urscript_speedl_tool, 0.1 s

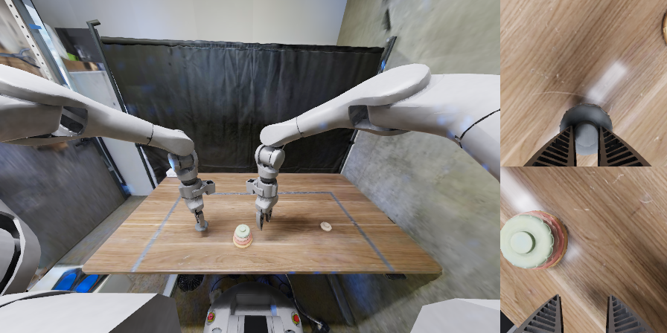R 69 538 426, 1 100 -1, 66 0 75, 48. L -230 562 446, 0 100 0, 65 0 -76, 24. Base. Camera 643, 1 49 87, 100 -1 0

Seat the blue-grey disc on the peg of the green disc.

speedl(in_tool([-0.053, 0.063, 0.010, 0.00, 0.02, -0.04]), a=5) # right
rq_move(151) # right
speedl(in_tool([0.035, 0.041, -0.022, 0.01, 0.01, -0.02]), a=5) # left
rq_move(219) # left
set_base([0.000, 0.000, 0.00])
